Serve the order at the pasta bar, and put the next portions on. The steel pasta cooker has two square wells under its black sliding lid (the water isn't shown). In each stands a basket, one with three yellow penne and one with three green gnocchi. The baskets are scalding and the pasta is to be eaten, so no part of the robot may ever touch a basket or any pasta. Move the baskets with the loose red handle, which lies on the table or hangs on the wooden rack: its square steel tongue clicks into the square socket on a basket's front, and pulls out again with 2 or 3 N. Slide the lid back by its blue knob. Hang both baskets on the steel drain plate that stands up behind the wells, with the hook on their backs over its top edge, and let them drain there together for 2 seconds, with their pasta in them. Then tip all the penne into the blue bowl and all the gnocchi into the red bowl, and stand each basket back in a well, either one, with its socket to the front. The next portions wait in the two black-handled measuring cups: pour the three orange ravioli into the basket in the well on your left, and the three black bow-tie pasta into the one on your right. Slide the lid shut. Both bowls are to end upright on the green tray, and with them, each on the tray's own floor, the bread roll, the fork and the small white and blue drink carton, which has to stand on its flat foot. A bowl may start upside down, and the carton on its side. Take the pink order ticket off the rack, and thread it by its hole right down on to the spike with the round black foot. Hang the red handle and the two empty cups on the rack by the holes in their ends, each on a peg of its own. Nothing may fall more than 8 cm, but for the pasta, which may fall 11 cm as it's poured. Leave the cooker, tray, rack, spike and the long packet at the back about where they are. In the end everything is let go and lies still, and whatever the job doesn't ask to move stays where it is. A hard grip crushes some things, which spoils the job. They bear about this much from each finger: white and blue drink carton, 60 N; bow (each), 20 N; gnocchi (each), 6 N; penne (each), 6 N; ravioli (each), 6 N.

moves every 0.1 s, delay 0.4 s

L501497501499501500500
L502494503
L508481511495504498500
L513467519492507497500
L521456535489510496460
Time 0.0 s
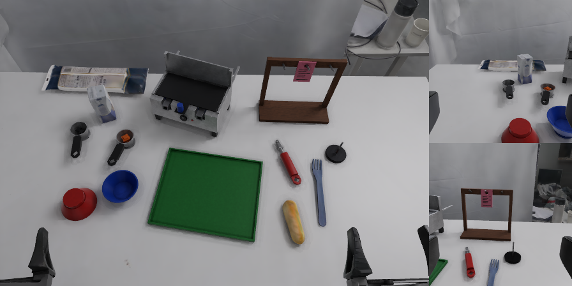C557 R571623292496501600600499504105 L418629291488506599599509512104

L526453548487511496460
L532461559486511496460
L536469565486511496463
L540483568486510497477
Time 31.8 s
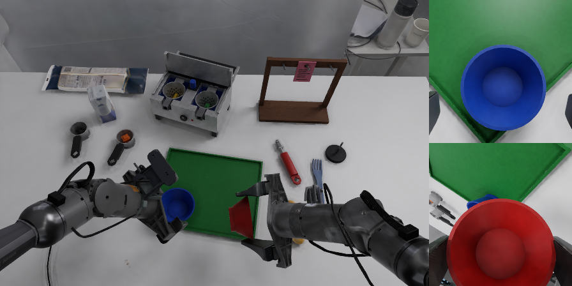C557 R516650306433569529520553418083 L478663317539587529559500419104

R497515514533469471490
R497514514534469471490
R496512514534469472490
R495511515534469472490
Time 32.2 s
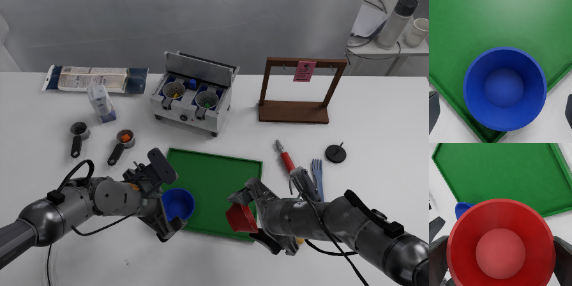C557 R516654309443575533559565452083 L478663317539587529559501419104

R495512513534470472490
R495514511533470472490
R495514509531472474490
R495514508529473475490
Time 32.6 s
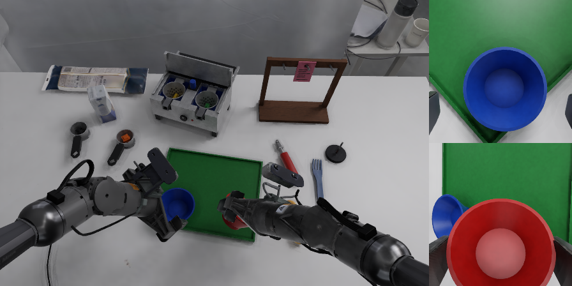C557 R514657312452577542585552500083 L478663317539587529559501419104

R495516505523478480490
R496518503518483485490
R498520501511490491490
R498520499506494495490
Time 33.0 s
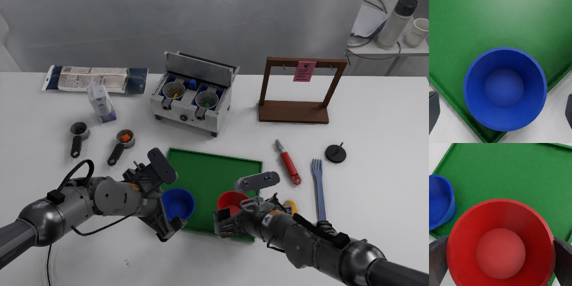C557 R512663315458574553588520543083 L478663317539587529559501419104

R499516499503497498490
R499511500
R499506500
R500506499
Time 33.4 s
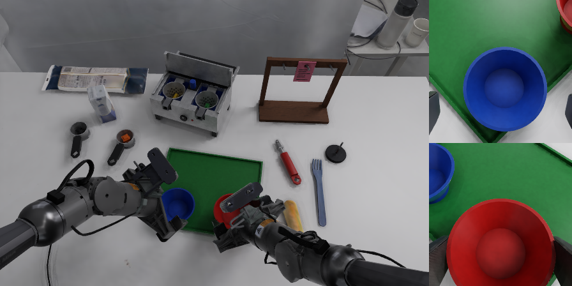C557 R511670315460573556582502557083 L478663317539587529559501419104

R501505498
R501505497
R501505497501499499523
R501505497501499499523
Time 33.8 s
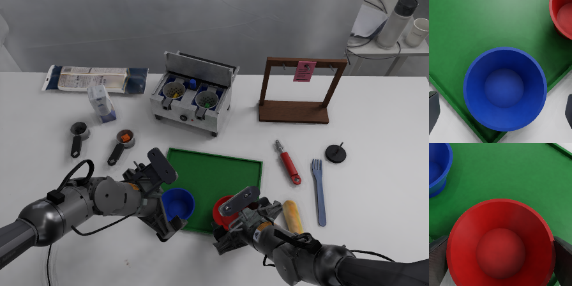C557 R511671316459572557582501558083 L478663317539587529559501419104

R501504498500499499515
hold
R499498501
R499498501
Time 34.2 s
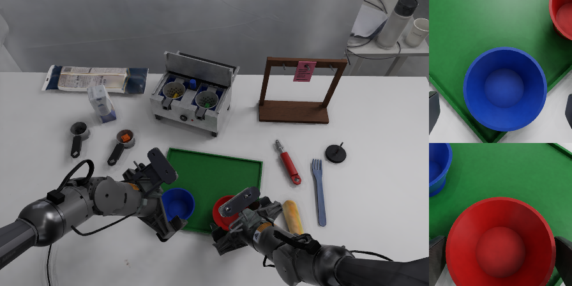C557 R512673315460572556582500558103 L478663317539587529559501419104

R499498501
hold
hold
hold
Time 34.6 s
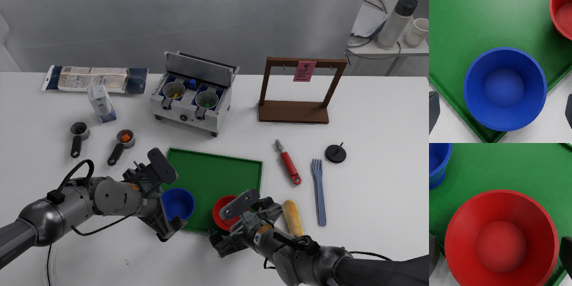C557 R511673315460572556581500558104 L478663317539587529559501419104

hold
R502499499
R504499497499501499500
R507493491498501498500
R510488485496500497500
R514483487492500499500
R517480491489500501500
R527480513485505501460
R536480533484509500460
R547485550482511496460
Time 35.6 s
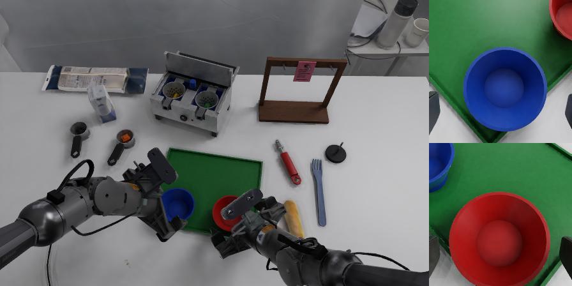C557 R513668312460573555581500558104 L478663317539587529559501419104

R554492557480512492463
R557502561479512488476
R558509563479512485491
R550513557482510486500
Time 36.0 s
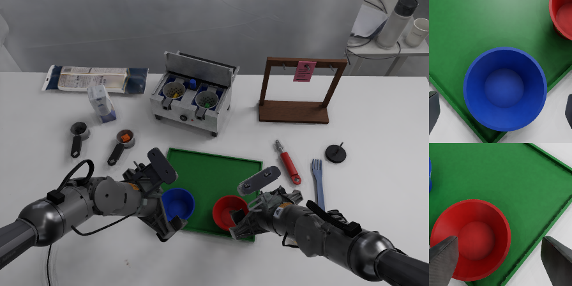C557 R523661322464581547586510550058 L478663317539587529559501419104

R542515551486509488500
R529514531490506491500
R520511516493504494500
R512506504495503496500
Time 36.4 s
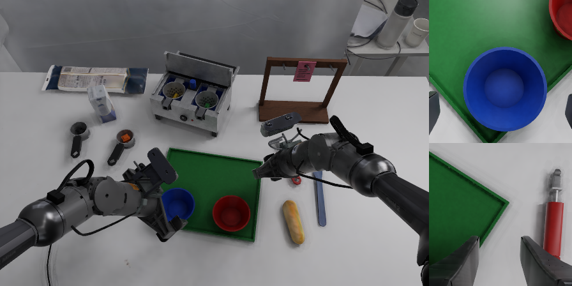C557 R539662346481592533593506537035 L478663317539587529559501419104

R507503500496502498500
R505501498497502499500
R505501497
R505501497
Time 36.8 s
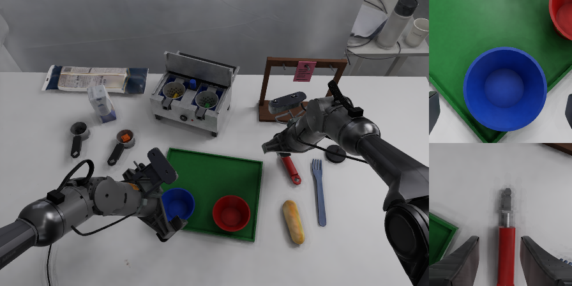C557 R546665355490596527595501532035 L478663317539587529559501419104

R504501497
R504501498
R503501499
hold
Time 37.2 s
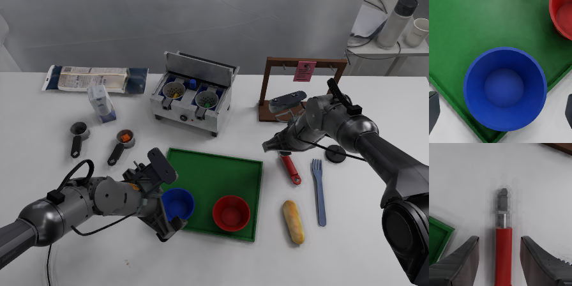C557 R546665355490596526595501531035 L478663317539587529559501419104

hold
hold
hold
R499501502
